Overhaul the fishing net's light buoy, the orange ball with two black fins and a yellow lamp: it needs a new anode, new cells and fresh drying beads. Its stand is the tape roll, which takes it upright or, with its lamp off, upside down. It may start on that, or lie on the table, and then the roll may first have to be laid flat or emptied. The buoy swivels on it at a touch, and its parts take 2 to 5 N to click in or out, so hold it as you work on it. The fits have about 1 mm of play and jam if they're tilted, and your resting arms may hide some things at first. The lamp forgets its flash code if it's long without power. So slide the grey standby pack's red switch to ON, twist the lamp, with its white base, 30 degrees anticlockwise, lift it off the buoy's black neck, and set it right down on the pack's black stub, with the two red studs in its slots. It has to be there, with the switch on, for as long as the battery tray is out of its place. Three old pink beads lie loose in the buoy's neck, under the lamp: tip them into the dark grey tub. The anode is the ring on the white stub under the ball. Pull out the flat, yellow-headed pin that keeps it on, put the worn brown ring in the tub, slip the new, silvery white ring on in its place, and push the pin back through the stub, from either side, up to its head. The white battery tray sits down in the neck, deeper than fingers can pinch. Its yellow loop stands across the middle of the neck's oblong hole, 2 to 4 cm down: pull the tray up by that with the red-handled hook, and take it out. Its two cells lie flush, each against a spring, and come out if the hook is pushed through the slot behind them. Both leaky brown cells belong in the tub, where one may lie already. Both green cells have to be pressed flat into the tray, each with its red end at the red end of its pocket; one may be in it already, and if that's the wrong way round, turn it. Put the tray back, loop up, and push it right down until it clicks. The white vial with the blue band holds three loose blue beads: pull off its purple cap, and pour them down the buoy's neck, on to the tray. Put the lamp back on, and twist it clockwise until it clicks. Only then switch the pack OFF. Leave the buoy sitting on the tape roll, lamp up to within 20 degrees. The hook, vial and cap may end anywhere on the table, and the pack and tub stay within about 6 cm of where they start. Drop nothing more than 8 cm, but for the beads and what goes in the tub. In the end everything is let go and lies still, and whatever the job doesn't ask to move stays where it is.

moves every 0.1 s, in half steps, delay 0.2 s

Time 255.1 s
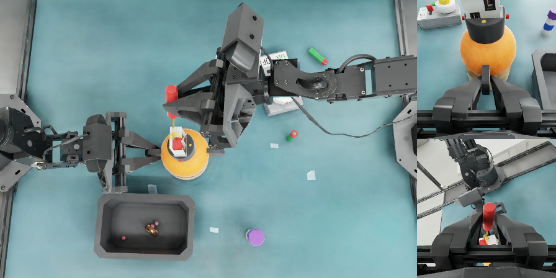C578 R491627294407537501515535592015 L483680283589544506505503400010

R499500504491498503490
R500504506486498504490
R498504508484498506490
R498506508481500507490
R499510510477502506490
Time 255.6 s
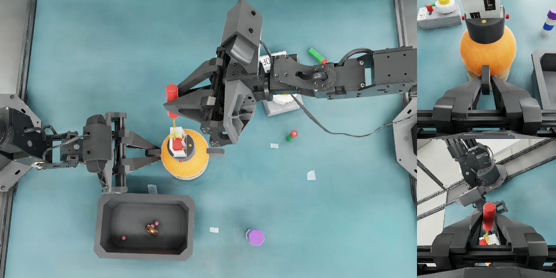C578 R491627295407536497513540591015 L483680283589544506505503400010

R501520517472506502490
R500528523469506499490
R499534525466504496490
R498538522466504496490
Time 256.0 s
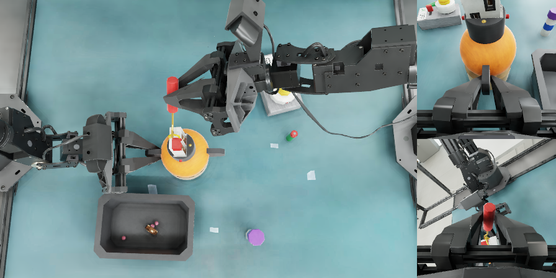C578 R491627298406533495514551585015 L483679283589544506505503400010

R498538520472502496490
R499532512482500497490
R499534510487500496490
R499534510485500495490
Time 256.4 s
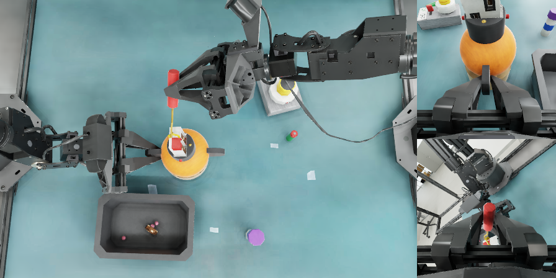C578 R491630301405531491515566574015 L483680283589544506506503400010

R500538513483502495490
R500540513483502495490
R500540515483502495490
R500538513487500494490
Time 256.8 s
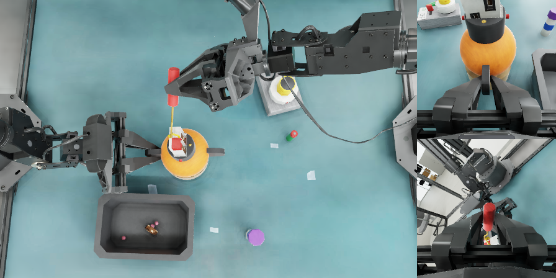C578 R491631302405530489515572568015 L483680283589544506506503400010

R502534509492500493490
R501532504497500495490
R501530504
R501528504
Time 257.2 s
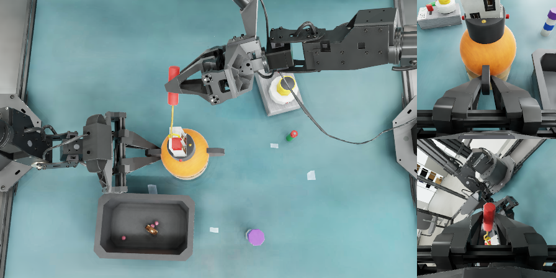C578 R491633303405530487515576563015 L483680283589544506506502400010

R501528504
R501526504
R501528504500500494490
R501528504
R501528502
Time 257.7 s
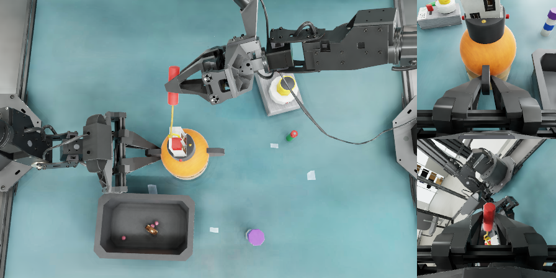C578 R491633303405530487515576563015 L483680283589544506506502400010

R501528502
R501526502
R501526502
R501528502
R501526502
R501526502
R501524502
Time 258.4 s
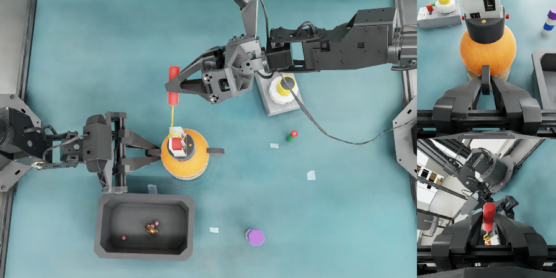C578 R491633303405530487516577562015 L483680283589544506506502400010

R501524502
R501524502
R501524502
R501524502
R501524504
R501524502
R501524502
R501522502
R503526505
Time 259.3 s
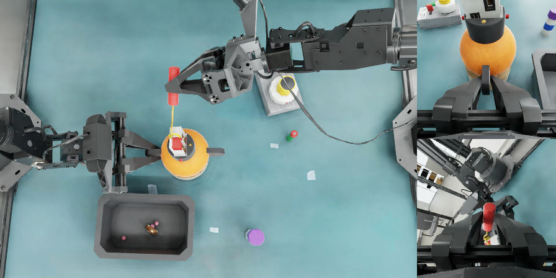C578 R490633303405530487516577562015 L483680283589544506506502400010

R504534507
R504532507
R507532506
R508536509504500495490
R506534508
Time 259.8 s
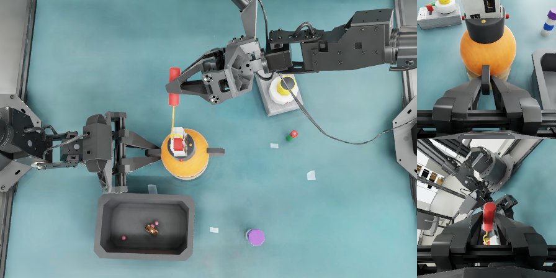C578 R491635303405530486515577562015 L483680283589544506506502400010

R503526509
R503520511
R503518511
R503516509
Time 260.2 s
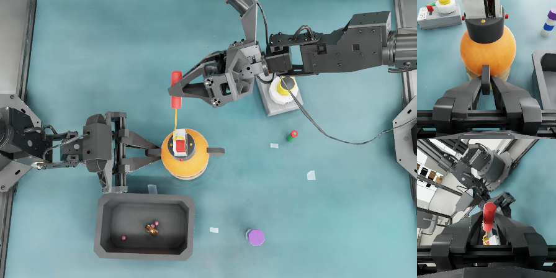C578 R491637303406531486516577562015 L483680283589544506506503400010

R502514509
R503514511
R502514509
R501514511
R501514511
R502514509
R502512509
R502512509
R502512509
R502512509
R502510509
R502510509
R502508509
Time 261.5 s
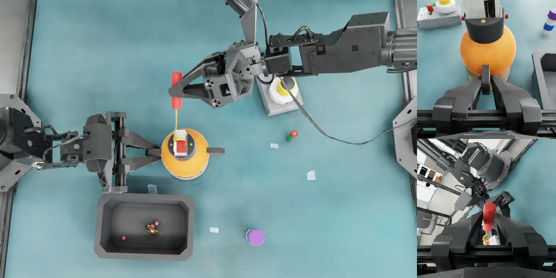C578 R491638303406531486516576563015 L483680283589544506506502400010

R502508509
R502510507
R501512502500498500490
R499510498498496501490
R500510494496496501490
R497506491493494502490
R496502484491492503490
R496500484493494502490
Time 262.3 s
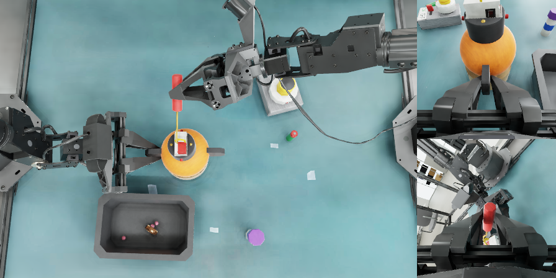C578 R491640303406531484514577562015 L483680283589544506506503400010

R499500483496496501490
R499498483
R497496480
R497496480
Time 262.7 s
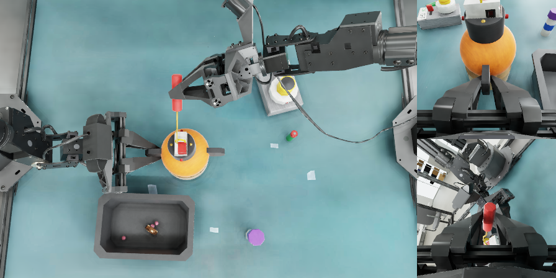C578 R491641303406530482513578561015 L483680283589544506506503400010

R497498480
R499496483
R497496480
R499498483
R499496483
R499496483
R499496483
R499496483
R498498487
R498496487
R498496493
R499494496
R499494496
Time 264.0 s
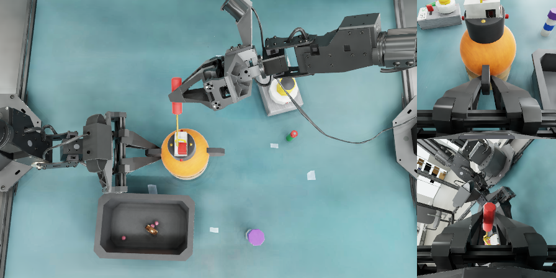C578 R491641302407530481513579560015 L483680283589544506506503400010

R499494496
R499494496
R499494498
R499496496
R499494498
R499496498
R499496498
R499496498
R499496498 L500498500500500500525
R499496498 L498500499500502500525
R499496498 L500500500500500500519
R499496498
R499496498 L498502506
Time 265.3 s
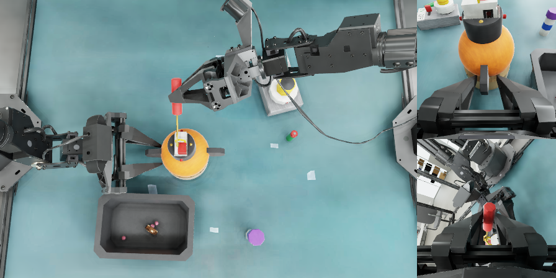C578 R491641301407530481513579560015 L483679282589544505504503400033

L501500504
L501500504
L498500506
L498500506
L501500504
L500500506
L501500504
L499502504
L499502504
L500500506
L500500506
L501500504
L498502506
L498500506
L501500504
L501500504
L499502504
L501500504
L501500504
L498500506
L501500504
L499500504
L501500504
L499500504
L499500504
L501500504
L498500506
R499478496 L477486501500498500528
R498458493 L455468497500500500528
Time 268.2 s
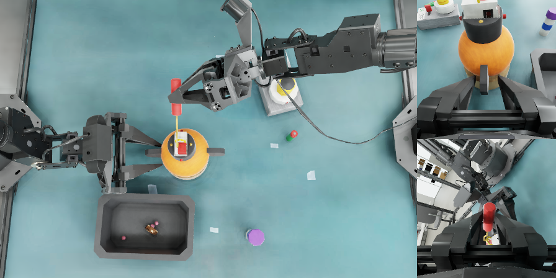C578 R491641301407530481513579560015 L483679282589545505505503400033

R501442488 L451456496493500502516
R504432487 L457454498486498504500
R531436488505496504490 L474452505479498506500
R557446492505496506490 L489450503474500509500
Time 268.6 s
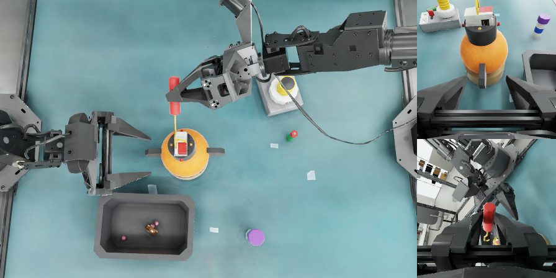C578 R491634300407530480514580558015 L476671281590544503504499400061

R563460498503498503490 L497458510476498510500
R571476500502498501490 L503462511481498513500
R578486504 L505464506484502518500
R584486506502500501490 L506466502486504519500
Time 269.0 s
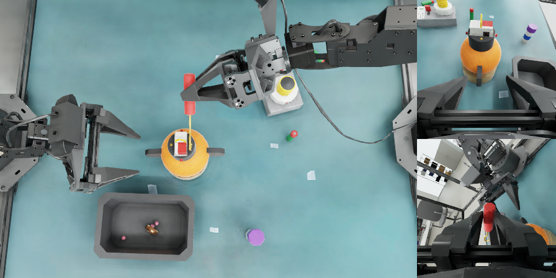C578 R501624297406527478509579560015 L474663280586551494502484401061

R584494504 L516452509490500512500
R587500503500500500490 L526438516493498502500
R585506502 L532434520494496498500
R584512504501502498490 L523452515496498505500
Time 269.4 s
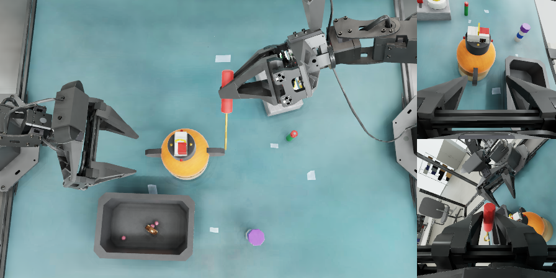C578 R514620297406526477507579561015 L475657280582556489501479402061

R584516504502502499490 L512472508497500512500
R584520504 L507482504497502516500
R584526504501504498490 L510474507498504520500
R582532504502506499490 L518462510499504525500
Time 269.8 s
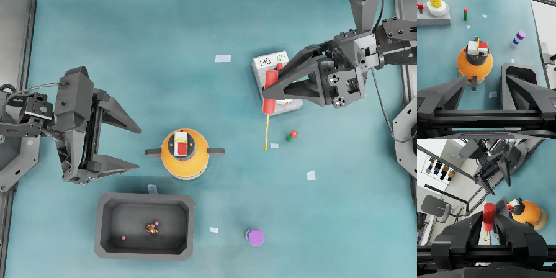C578 R529618296406524477505579561015 L476652280579560487501477403061

R576534504503506497490 L522460511499504525500
R562556504499504489490 L524466511500504527500
R553578505495504482490 L526468512501504532500
R540580506493504481490 L523472513500502527500
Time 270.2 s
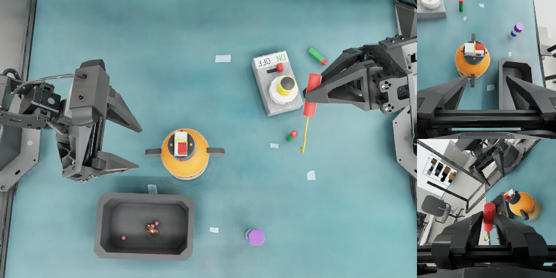C578 R543620295405522479504578563015 L478646280568572483499478403061

R523556507496504486490 L530476513502502530500
R508536507497504491490 L536478513504504537500
R502528507498502491490 L540484512505504541500
R500528506498502491490 L542490514505504541500
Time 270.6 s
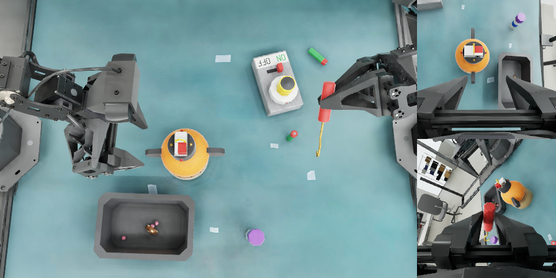C578 R548627295406527479509578562015 L482642280548586482499480402061

R500526506498502493490 L542496514505504539500
R500524506496504493490 L542500512505504539500
R498524506496504493490 L540502512507502540500
R498526506498502493490 L536506511507502540500
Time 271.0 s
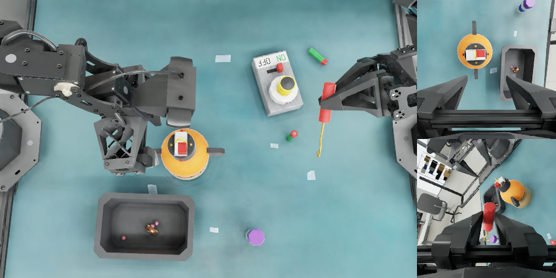C578 R548627295406527480509578561015 L488643282524596484499484401061

R498524506498502493490 L531508507507502540500
R498526506498502493490 L528512504508502538500
R498526506498502493490 L524514505508502536500
R499526504498502493490 L518512501507502531500
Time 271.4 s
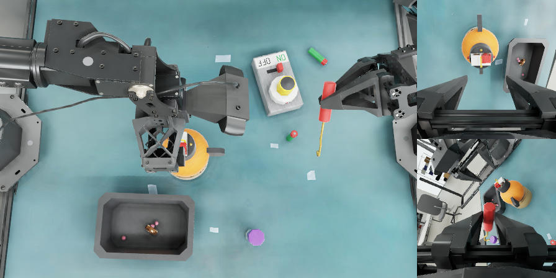C578 R548627295406527480509578561015 L492645283501599489500489401061

R499526504498502493490 L516508503505500524500
R499526504498502493490 L512500501502500513500
R498526506498502493490 L510500503503498511500
R500526506498502491490 L510500503505498512500
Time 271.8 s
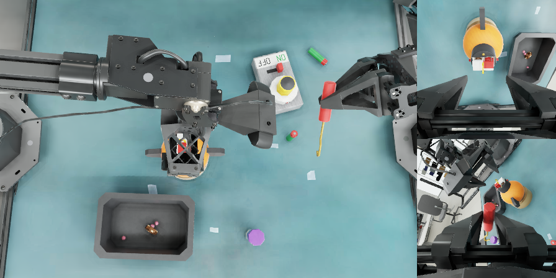C578 R548627295406526480509579561015 L494648283484598493499492400061

R501526504498500491490 L510504501506498516500
R498526506498502493490 L512504503506500516500
R498522506498502493490 L510500503503500511500
R498524508498502493490 L506494502
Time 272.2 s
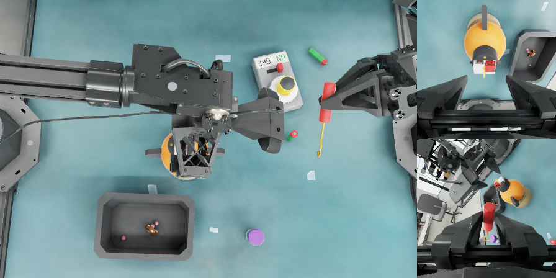C578 R548627295406527479509578561015 L495651283475597496499496400061

R498524506498502493490 L504490501
R498524508498504493490 L504490501
R498524508498504493490 L504490499
R498524506498502493490 L504490501
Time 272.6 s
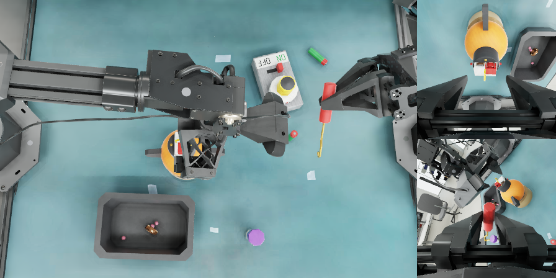C578 R548627295406527480509578561015 L496651284472596497499496400061

R498524506498502493490 L506488502
R498524506498502493490 L504490501
R498524506498502493490 L504490501
R498524506498502493490 L504490499
R498524506498502493490 L504490501
R498524506498502493490 L504490501
R498524506498502493490 L504490501
R498524506498502493490 L504490501
R498524506498502493490 L504490501
R499520504497502495490 L504490501
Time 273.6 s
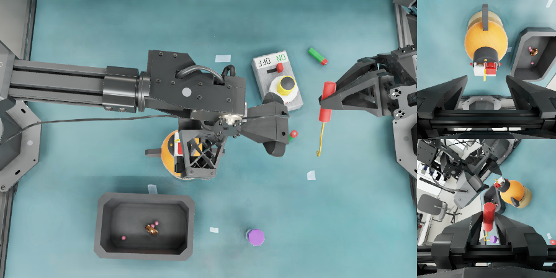C578 R548628295406528480510579561015 L496651284472596497499496400061

R499514504 L504490501
R501508504 L504490501
R501506502 L504490501
R501506502 L504490501
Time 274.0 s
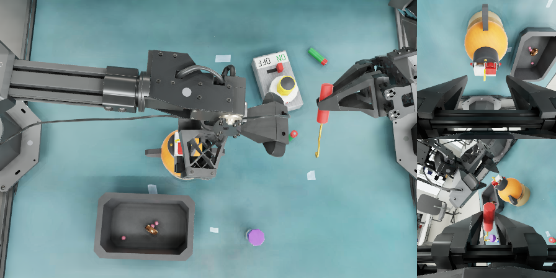C578 R548630296406529480511579560015 L496651284472596497499496400061

R500506500 L504490501
L504490501
R499504502 L504490501
L502492501
R500504500 L501494502
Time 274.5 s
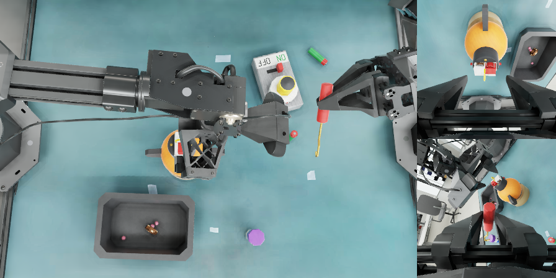C578 R548630296406529480512579560015 L496651284472596497499496400061

R500504500 L500496500
R500504500
L499504502497498503500
R500504500 L496512505494498507500
R500504500 L494520507496498505500
R500504500 L493522508
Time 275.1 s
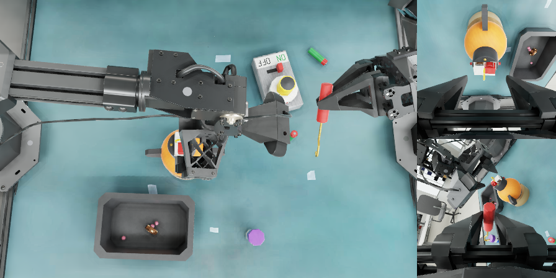C578 R548630296406529480512579560015 L496651283471595496499495400061

L493518508
L491518508
L489518507
L489518507
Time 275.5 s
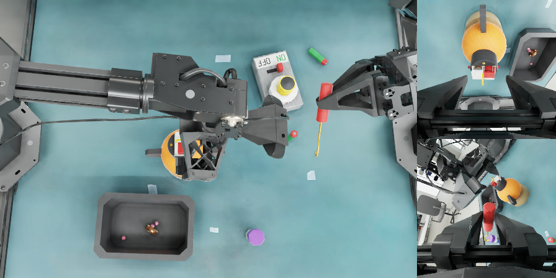C578 R548630296406529480512579560015 L496654283470595495499495400061

L489516507
L489516507
L489516507
L491510508
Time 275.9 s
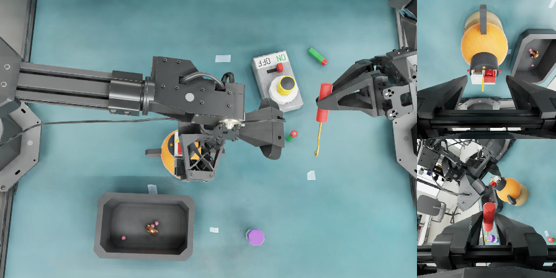C578 R548630296406529480512579560015 L495657283470595495500495400061

L491502508
L493500508
L493500508
L494498507
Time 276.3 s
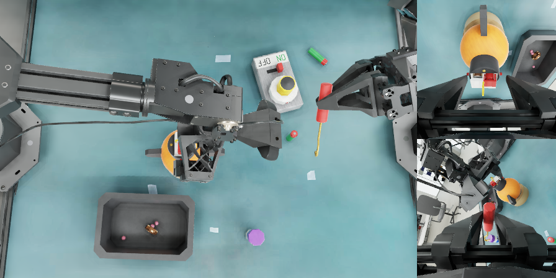C578 R548630296406529480512579560015 L494659283470595495500495400061

L494498507
L494498507
L494498507
L494498507
L496496507
L496494505
L499494504
L499494502
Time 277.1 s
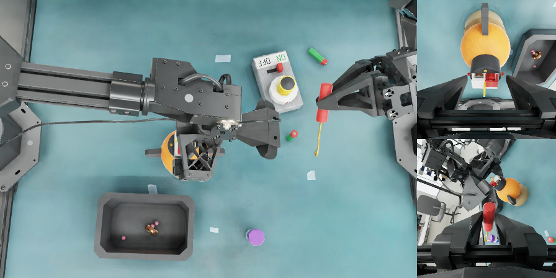C578 R548630296406529480512579560015 L494659283469595495500495400061

L499494502
L499494502
L499494502
L499494502
L500496500
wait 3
L500500500498500499460
L498502499498500499460
L500502500500500500460
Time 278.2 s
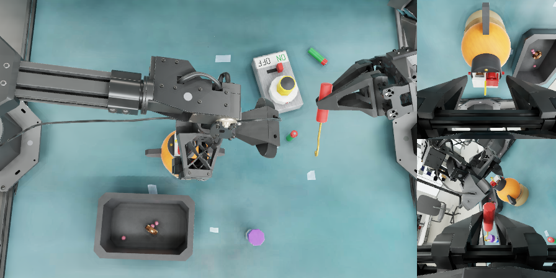C578 R548630296406529480512579560015 L494659283469595495500494400048

L501502498500500500464
L500502500500500500464
L501500498500500500464
hold
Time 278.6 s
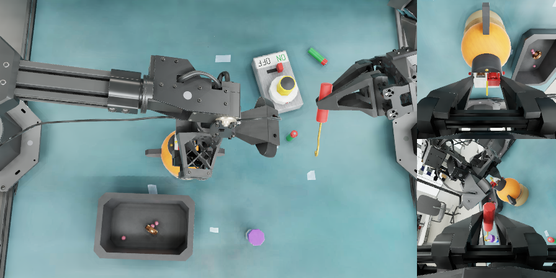C578 R548630296406529480512579560015 L494659284469595494500494400037

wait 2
L500492500
L500484500
L500480500
L500474500
L502470501
L503466503
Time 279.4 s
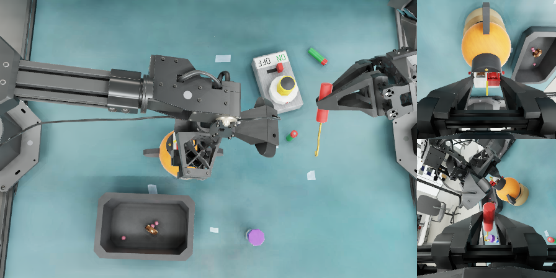C578 R548630296406529480512579560015 L493657284468595494500494400037

L504466501
L504468501
L506476502
L506484502
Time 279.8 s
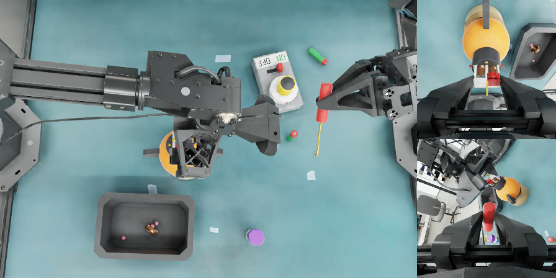C578 R548630296406529480512579560015 L493654284468595494500494400037

L506488502
L506490502
L504490501
L504490501
L504490501
L504490501
L504490501
L504492501
L504496501
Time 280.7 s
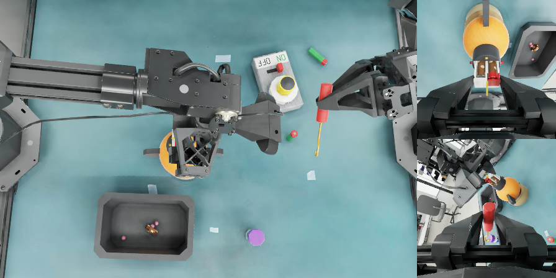C578 R548630296406529480512579560015 L493652284469595494500494400037

L504496501
L504496501
L502496499
hold
hold
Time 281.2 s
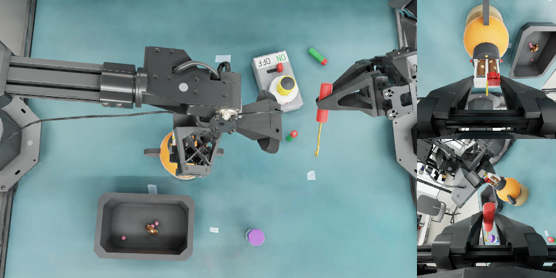C578 R548630296406529480512579560015 L493652284469595494500494400037

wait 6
L499488502
L499478502
L498470501
L498466501
L498462501
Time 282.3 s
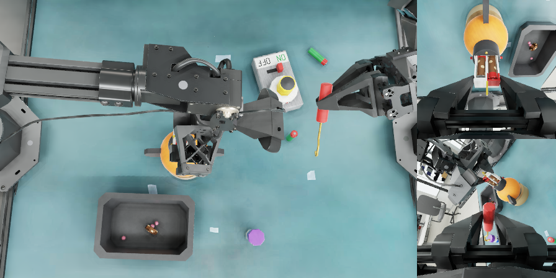C578 R548630296406529480512579560015 L493648284469595494500494400037

L497454503
L496448505
L496442505
L497460503
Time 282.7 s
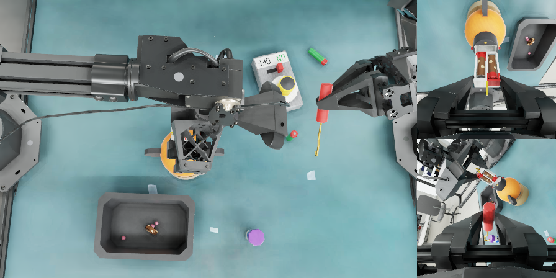C578 R548630296406529480512579560015 L493640284469595494500494400037

L499482504
L499496502
hold
hold
